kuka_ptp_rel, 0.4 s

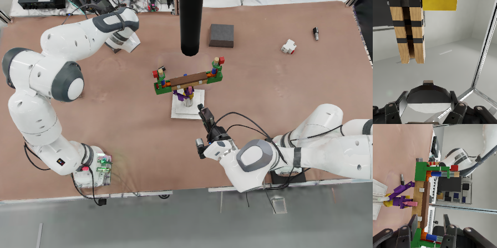R joints 53 -33 48 -151 -69 125 31, 115 -64 386, 90 36 -25, 21 14 97, 44. L joints -44 23 19 -112 119 96 36, 725 418 458, 73 56 39, -60 80 -3, 68. Camera -177 11 1164, 29 -1 -96, -6 -100 0

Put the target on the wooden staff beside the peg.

R: GRIP(44.0)
L: PTP_REL {A1 -0.11, A2 2.79, A3 0.81, A4 0.81, A5 1.44, A6 -1.32, A7 -2.06}
L: GRIP(28.0)
